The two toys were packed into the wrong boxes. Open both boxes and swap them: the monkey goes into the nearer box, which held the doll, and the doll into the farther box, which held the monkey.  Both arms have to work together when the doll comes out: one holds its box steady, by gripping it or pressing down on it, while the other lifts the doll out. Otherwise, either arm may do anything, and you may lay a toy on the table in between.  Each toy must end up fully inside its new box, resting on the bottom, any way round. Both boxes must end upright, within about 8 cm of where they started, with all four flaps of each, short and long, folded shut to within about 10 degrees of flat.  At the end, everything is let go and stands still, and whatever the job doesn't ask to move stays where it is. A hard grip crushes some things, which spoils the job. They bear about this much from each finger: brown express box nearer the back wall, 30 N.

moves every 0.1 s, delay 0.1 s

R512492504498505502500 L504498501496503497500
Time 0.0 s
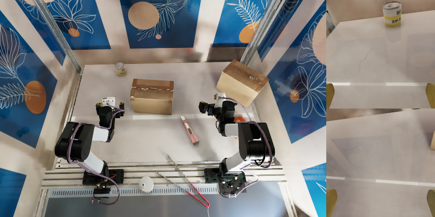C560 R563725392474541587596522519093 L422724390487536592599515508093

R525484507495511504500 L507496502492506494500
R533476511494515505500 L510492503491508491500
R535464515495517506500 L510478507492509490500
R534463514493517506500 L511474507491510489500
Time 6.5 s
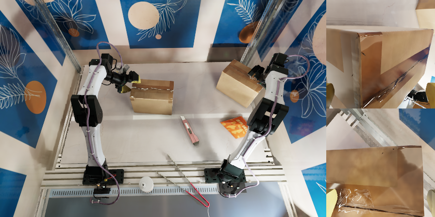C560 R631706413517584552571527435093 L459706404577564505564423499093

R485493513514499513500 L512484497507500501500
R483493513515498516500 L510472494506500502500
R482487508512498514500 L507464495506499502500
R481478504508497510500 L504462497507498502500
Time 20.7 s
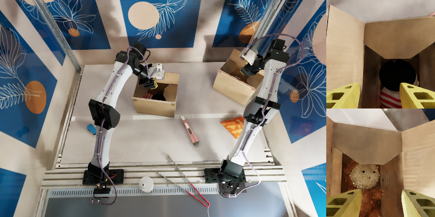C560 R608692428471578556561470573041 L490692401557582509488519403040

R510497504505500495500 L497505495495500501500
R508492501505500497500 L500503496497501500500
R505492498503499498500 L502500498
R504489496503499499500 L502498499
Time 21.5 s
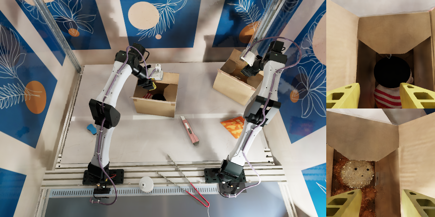C560 R611694430475578558559465573041 L488693400556583505487515402040

R500497498
R498501500
R497501500
R497501500
R497501500
R497501500
R497502500
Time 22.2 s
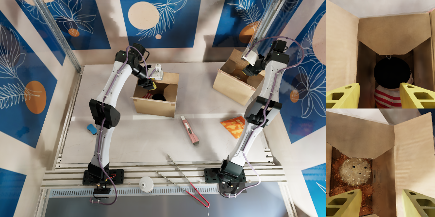C560 R612692429475577559559464572041 L489693400556582505487515402040

R498502500
R498502500
R499502500
R499502500
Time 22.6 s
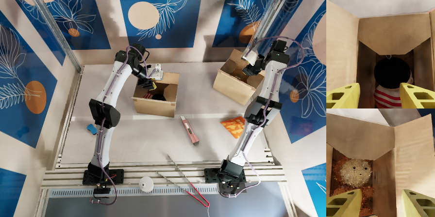C560 R611692429475576559559464572041 L489693400556582505487515402040

R493515503496500504486 L507511499498501499487
R486529506494499507486 L514522497495502498487
R483538508492499509492 L517530496493503498493
R483553509489499510486 L519539496492503499486
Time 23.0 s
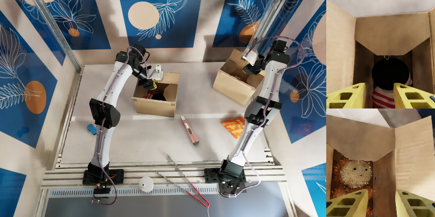C560 R610692429473576559559465572027 L489696399557582502487512402027

R483562510487499511486 L518544496491502499486
R487554508488500509493 L513534497493501499493
R488551505488500509486 L511534498493500500486
R487547503488500509486 L511536497493501500486
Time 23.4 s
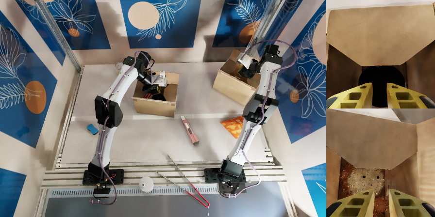C560 R607704431466579552560475576009 L493708397556582493483503401008

R488537502490500508500 L510529496494500500500
R488528507493501504500 L513520497496500500500
R490518511496502500500 L515507499
R489511515498502499500 L517500500501498499500
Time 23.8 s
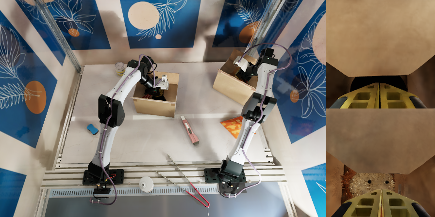C560 R605712432462580547560483578000 L496715396555582488482498402000

R488512518499502498500 L519498501
R491507514500503497500 L514490497501497501500
R494501509500503496500 L508482495501497502500
R495497509502503494500 L507481496502497502500
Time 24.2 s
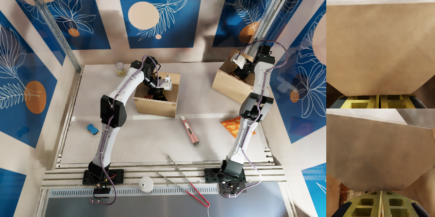C560 R601710436463579549560480578000 L500714396556582489482499402000

R495492509503503494500 L505485496501498503500
R493482513506503492500 L509481498504498502500
R491469516510503491500 L513475501508497500500
R489459520513503490500 L516473501510497500500
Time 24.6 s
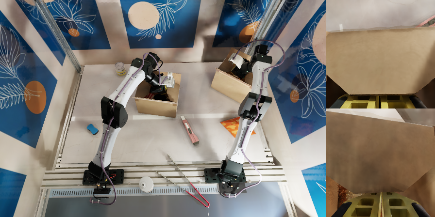C560 R599710437466579550559477577000 L504707396558581493481505402000

R488454522515503489500 L518469502512497499500
R486462523514503489500 L522467505514497499500
R484469523513503489500 L525470508515496498500
R500474507508504493514 L525475507513496498500
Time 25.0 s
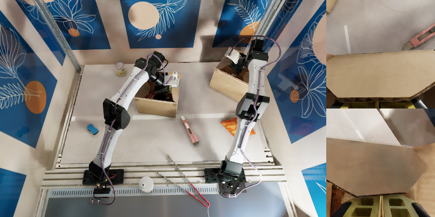C560 R594702442470576557556465575000 L510702395558581498480512403000

R518477490504506497506 L523484505511495499500
R533480476500507499500 L523482506511495498500
R534483478500506500500 L518485507510495498500
R531485486501509500507 L496484507506496499500
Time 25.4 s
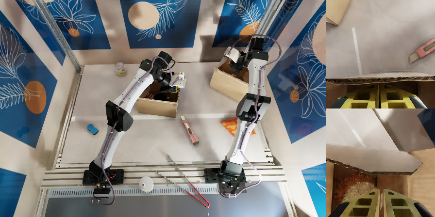C560 R596696439473576560557462573003 L517699394559581504480519404000

R522491492500511501507 L475483507503496499500
R519494495499514502500 L459483505501497500500
R516493499500514502500 L459479504501498499500
R517492499501517502508 L460470506503494498514
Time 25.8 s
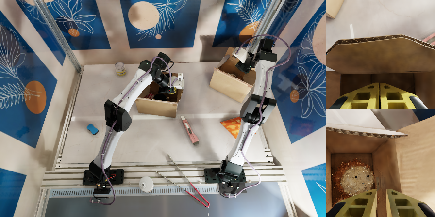C560 R602695436476576561564465569009 L512702395556583503482515403000

R518492498501521502508 L461469504502490499508
R520491498501522502500 L461473503501488500505
R522491498501525502508 L468475507501483500504
R523492497501528503508 L474478510501477500507
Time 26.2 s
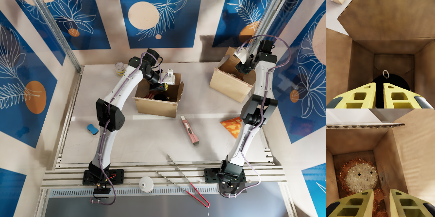C560 R604696434480576561574470560018 L501699398556583506490514401008

R523495494500530503512 L479482509500473500512
R524495494500531504509 L481482509501471500509
R524494495501531504513 L480481510501470500512
R523494496501532504508 L479480511502469500508
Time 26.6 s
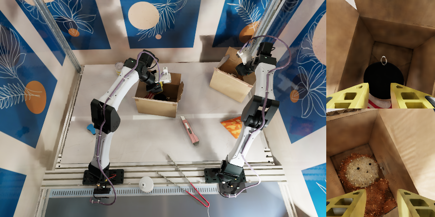C560 R607697431490578561588478543033 L495700398551585511510506401023

R522496494499532504512 L478481511502468501512
R521497492499532504508 L478483510501468501509
R521499488497532504512 L478483511502467501513
R520500485496532504508 L478483510501467501508
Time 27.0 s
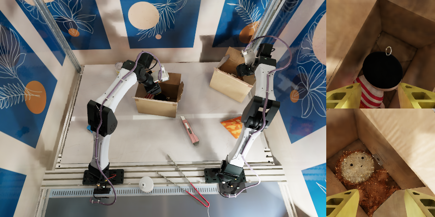C560 R611698428499580560597486520048 L490701398544588518535501406039

R520497488497532504512 L476485505500468502512
R520496488497532504509 L475486501498468503508
R520498488497532504513 L475485501499468503513
R521500488496532503508 L476483503499468503509
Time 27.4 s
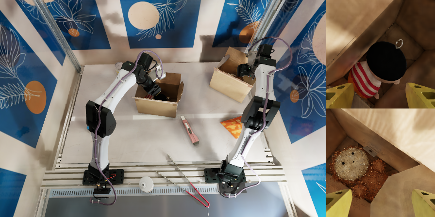C560 R614700424508583555600494495064 L485702399536591523559497419054

R522500489496532503512 L475486503498468504512
R523501488496533503508 L474488503498467504508
R524507487495533503512 L474488504499467504512
R525514486493532504508 L474491504498469505509
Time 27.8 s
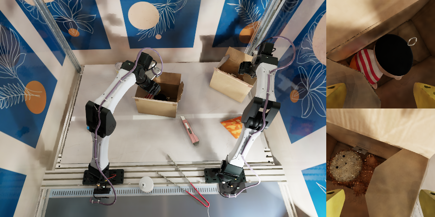C560 R617697421516585551595500470079 L480703399526593525578495438070

R522517488493525502505 L478491504499475504505
R520514492494522501509 L480492504500477504508
R520510494495520500508 L480500504499479505508
R522506497497520499505 L479502503498479505500
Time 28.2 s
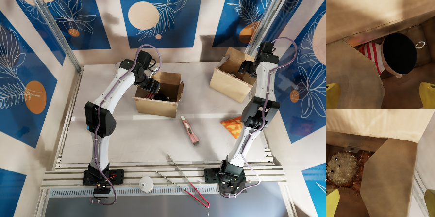C560 R619698418519587545588505453090 L477700399520594527589494455082

R521507497497518498500 L480501505499481505500
R519510496495514497500 L480500507498480506508
R517512496495511497500 L480499509498479506508
R515513497495508496500 L481500508498480506500
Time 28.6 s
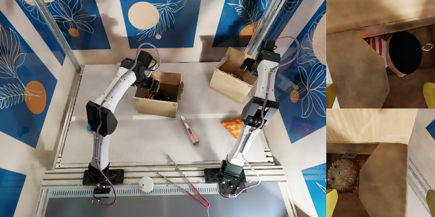C560 R621696419522587544582508444092 L475701399515596526595494468090

R514513496495507496500 L481501504498484506500
R515512497495507496500 L483500501499489506500
R515512497496507496500 L485499502501492505500
R513511498496506496500 L486499502502493505500
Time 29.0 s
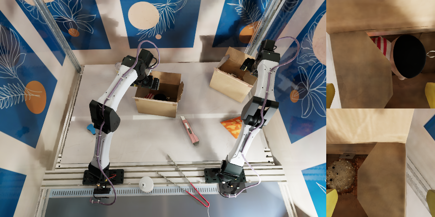C560 R622697418523588542581507442092 L474701400511596524597495478092

R510506497497504497500 L487498503502494505500
R505503498499502498500 L488499502502495504500
R502500500 L491499501501497503500
R501498500 L495499500
